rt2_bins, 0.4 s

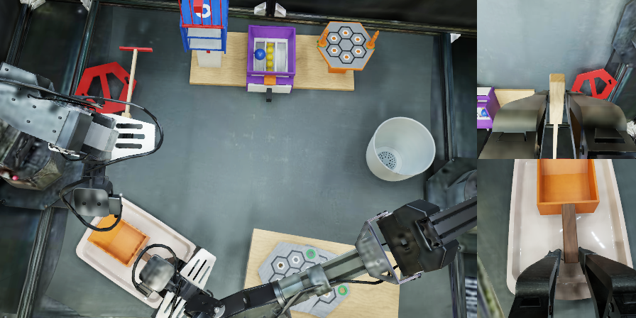R -195 168 24, 33 64 -69, 89 -46 1, 15. L 2 231 243, 28 2 -96, -7 100 0, 13. Camera -225 24 916, 29 2 -96, 10 -99 1

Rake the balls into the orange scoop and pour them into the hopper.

0 128 128 124 128 128 128 250 128 128 128 128 128 128 255
